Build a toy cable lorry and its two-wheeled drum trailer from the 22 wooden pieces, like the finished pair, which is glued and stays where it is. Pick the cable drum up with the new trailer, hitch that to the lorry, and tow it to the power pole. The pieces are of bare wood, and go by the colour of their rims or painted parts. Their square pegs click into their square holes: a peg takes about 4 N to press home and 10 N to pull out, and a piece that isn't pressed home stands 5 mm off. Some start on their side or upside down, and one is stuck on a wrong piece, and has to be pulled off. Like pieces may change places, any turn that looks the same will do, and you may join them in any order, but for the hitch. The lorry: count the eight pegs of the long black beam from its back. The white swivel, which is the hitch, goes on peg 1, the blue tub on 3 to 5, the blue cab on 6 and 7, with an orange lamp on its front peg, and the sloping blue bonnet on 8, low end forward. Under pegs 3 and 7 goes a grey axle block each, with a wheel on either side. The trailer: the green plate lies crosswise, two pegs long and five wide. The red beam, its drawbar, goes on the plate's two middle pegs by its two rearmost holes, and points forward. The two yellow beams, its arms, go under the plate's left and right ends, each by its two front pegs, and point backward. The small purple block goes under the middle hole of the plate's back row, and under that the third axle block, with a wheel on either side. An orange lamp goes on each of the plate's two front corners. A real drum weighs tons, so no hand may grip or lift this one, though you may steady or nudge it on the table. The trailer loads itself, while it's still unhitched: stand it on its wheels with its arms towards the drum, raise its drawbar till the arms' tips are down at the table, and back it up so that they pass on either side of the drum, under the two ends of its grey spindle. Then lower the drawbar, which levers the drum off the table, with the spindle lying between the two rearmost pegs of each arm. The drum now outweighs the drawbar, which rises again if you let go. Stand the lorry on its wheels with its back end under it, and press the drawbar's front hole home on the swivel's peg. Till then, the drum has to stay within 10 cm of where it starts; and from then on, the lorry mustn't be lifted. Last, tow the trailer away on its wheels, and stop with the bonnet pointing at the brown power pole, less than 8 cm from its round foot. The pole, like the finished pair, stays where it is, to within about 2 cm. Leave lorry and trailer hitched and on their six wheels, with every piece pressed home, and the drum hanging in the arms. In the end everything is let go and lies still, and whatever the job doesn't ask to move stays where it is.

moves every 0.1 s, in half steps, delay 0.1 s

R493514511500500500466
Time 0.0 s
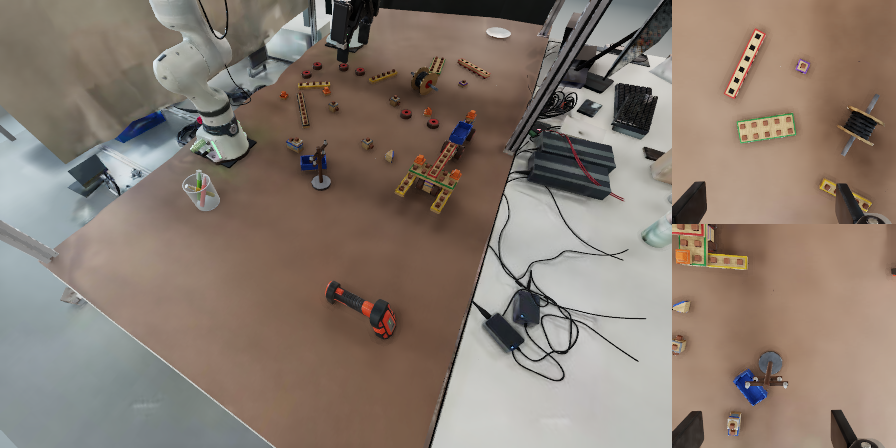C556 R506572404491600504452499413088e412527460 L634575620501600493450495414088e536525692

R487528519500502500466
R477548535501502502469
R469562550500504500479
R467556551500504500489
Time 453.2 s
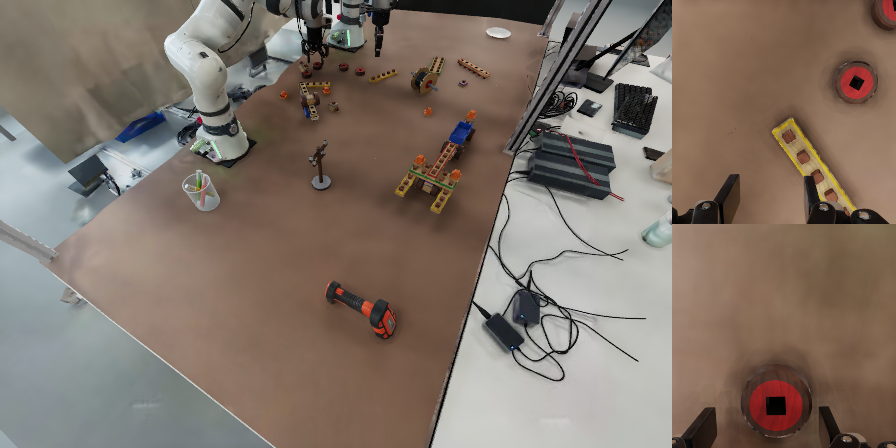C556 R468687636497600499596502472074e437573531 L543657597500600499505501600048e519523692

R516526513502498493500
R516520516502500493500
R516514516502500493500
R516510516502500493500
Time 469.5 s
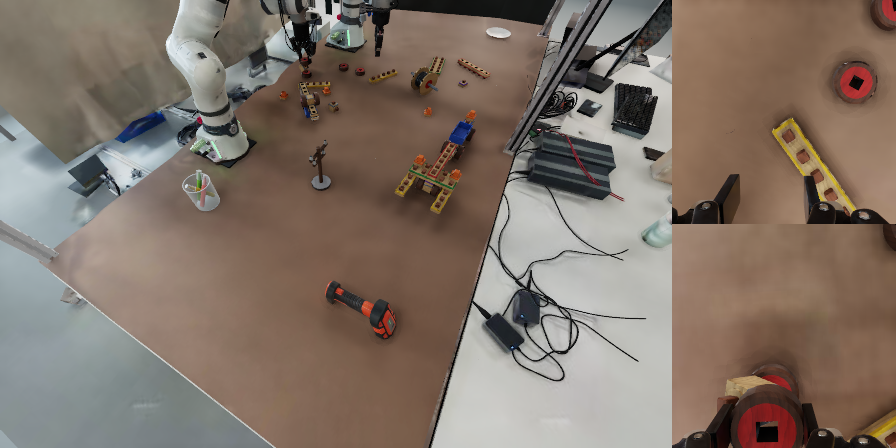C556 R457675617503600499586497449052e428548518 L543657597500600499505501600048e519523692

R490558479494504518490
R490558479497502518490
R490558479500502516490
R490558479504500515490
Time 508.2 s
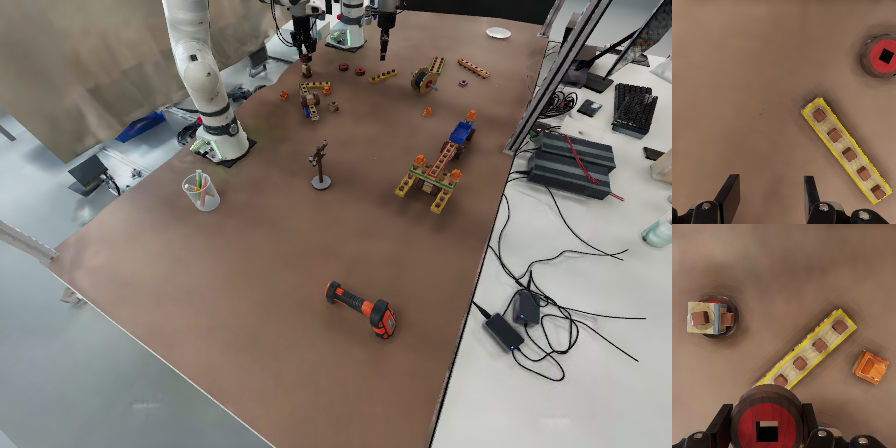C556 R459661595501600501579500439052e418533501 L549657587501600500510500599048e524525684

R491528583498492501490
R493526582498492501490
R497522565496494501490
R501524554
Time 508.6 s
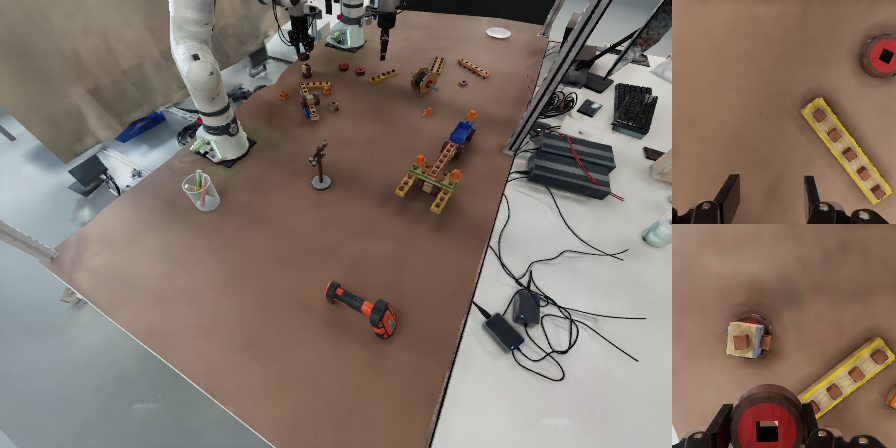C556 R456664604500600502583501444052e422537505 L549657587501600500510500599048e524525684

R504524546496498501490
R505526540
R507524536496500498490
R507522530
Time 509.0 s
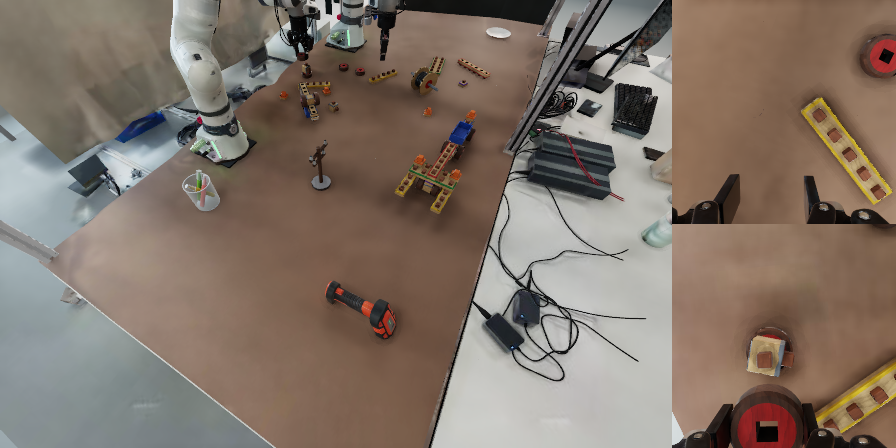C556 R454667610499600502585501447052e425540510 L549657587501600500510500599048e524525684

R509522524
R511522517
R513524513
R515524511
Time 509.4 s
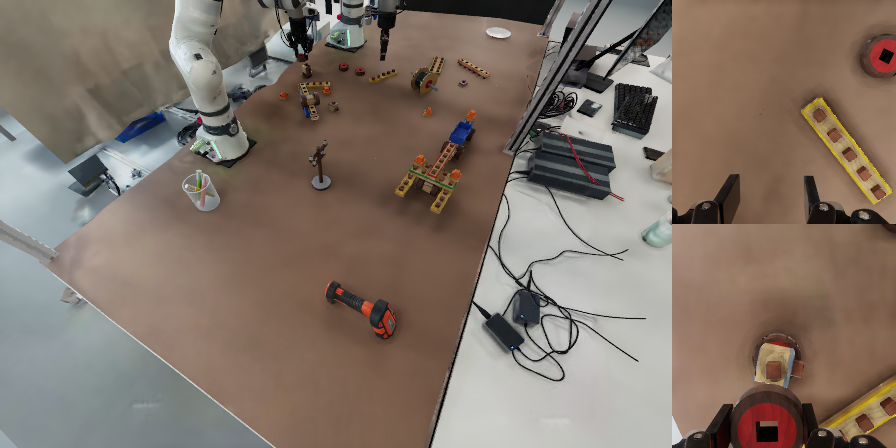C556 R454669612500600501586501448052e426542511 L549657587501600500510500599048e524525684

R515520511
R513514513
R513510513
R513508513
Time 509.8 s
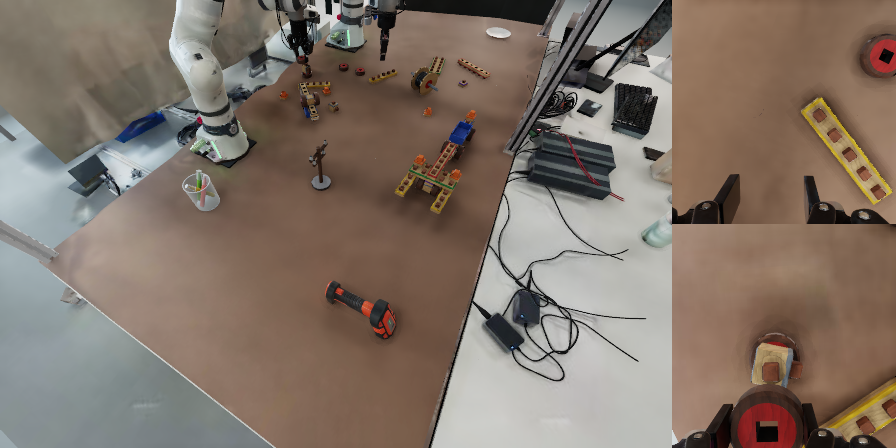C556 R454671612500600501585501448052e427543512 L549657587501600500510500599048e524525684

R510506512
R506506508
R503504503
hold
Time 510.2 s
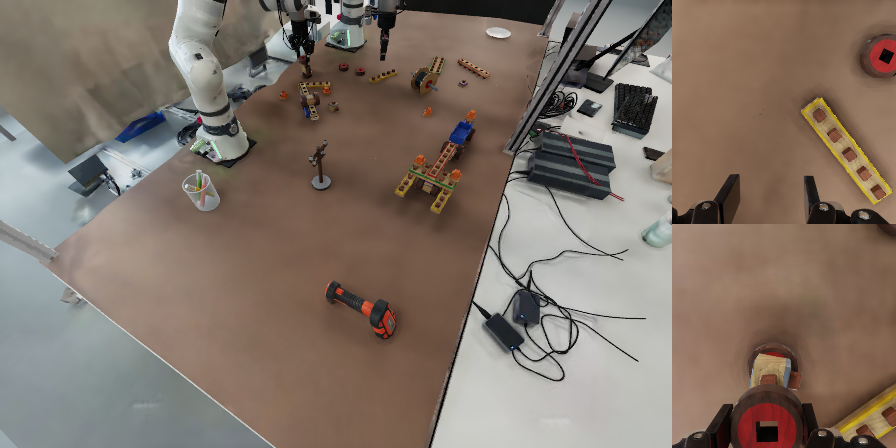C556 R455672613501600501584500446052e428545513 L549657587501600500510500599048e524525684

R500498497
R499496496
R499496496
R499496496
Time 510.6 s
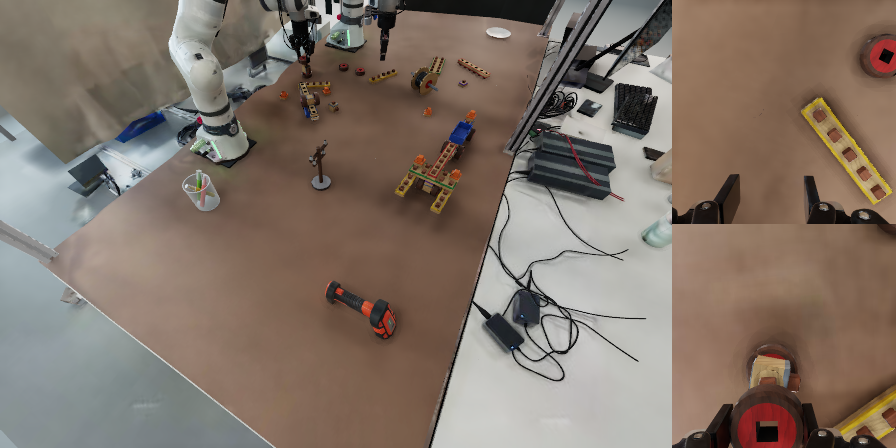C556 R456672614501600500584499446052e429545514 L549657587501600500510500599048e524525684

R499496496
R499496496
R499496496
R499496496
R499496496
R499496496
R499498496
R497498497
R497500497
R497500497
R497502497
R497502497
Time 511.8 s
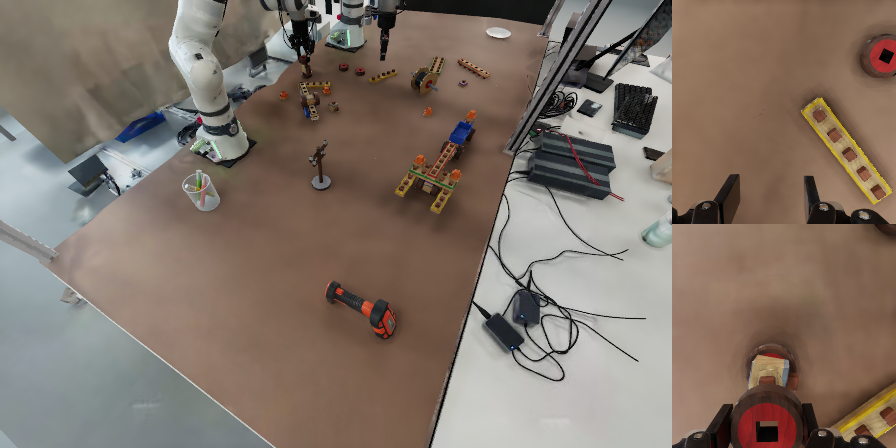C556 R456671613501600500584499446052e428545514 L549657587501600500510500599048e524525684

hold
hold
hold
hold
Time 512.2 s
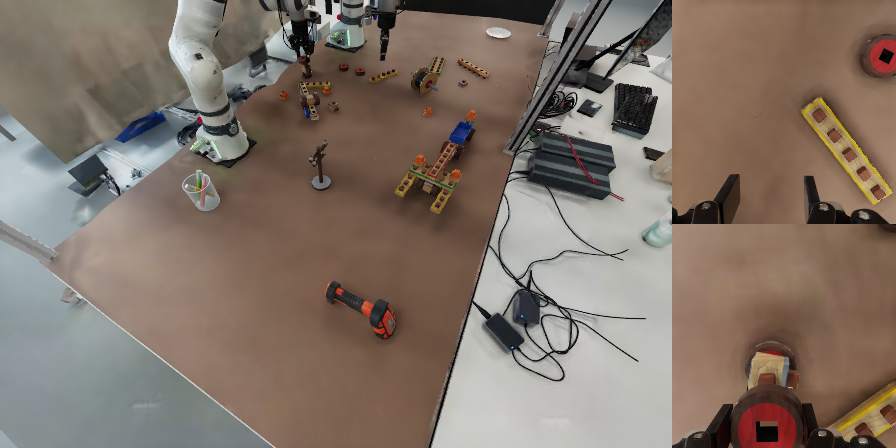C556 R456672613501600500584499446052e428545514 L549657587501600500510500599048e524525684

hold
R505500512
R507500518
R509500524
R513502528
R514506533
R513510531
R511516525
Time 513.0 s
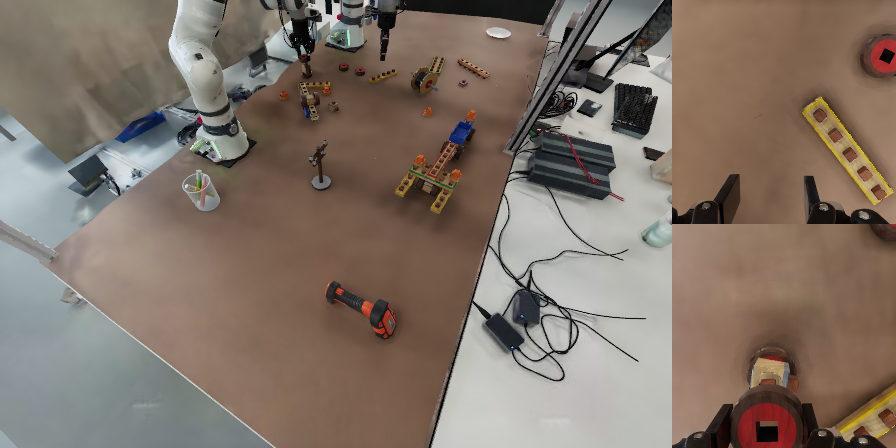C556 R456670615501600501584499446052e428545514 L549657587501600500510500599048e524525684

R510518521
R508520516
R508518516
R508516516
